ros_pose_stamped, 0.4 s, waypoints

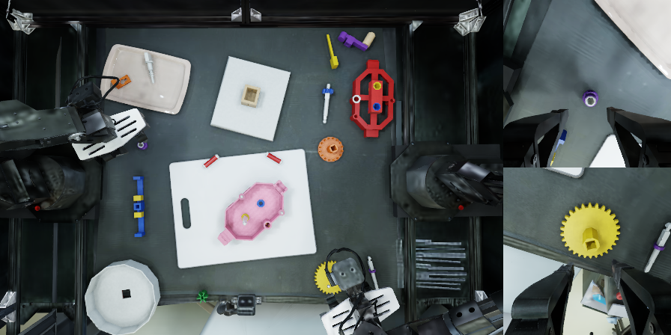R -257 -224 83, 0 1 -100, 37 -93 -1, 38. L 91 275 59, 0 0 -100, 49 -87 0, 45. Camera 15 -8 701, 3 -1 -100, 0 -100 1
right_pose: {position: {x: -0.2572, y: -0.2242, z: 0.0828}, orientation: {x: -0.982, y: -0.189, z: -0.002, w: 0.007}}
right_gripper: {position: 0.0385}
left_pose: {position: {x: 0.0907, y: 0.2746, z: 0.0587}, orientation: {x: 0.967, y: 0.254, z: -0.002, w: 0.001}}
left_gripper: {position: 0.0451}

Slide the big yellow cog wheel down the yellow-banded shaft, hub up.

right_pose: {position: {x: -0.2544, y: -0.2247, z: 0.0723}, orientation: {x: -0.977, y: -0.211, z: -0.001, w: 0.002}}
right_gripper: {position: 0.0388}
left_gripper: {position: 0.0460}
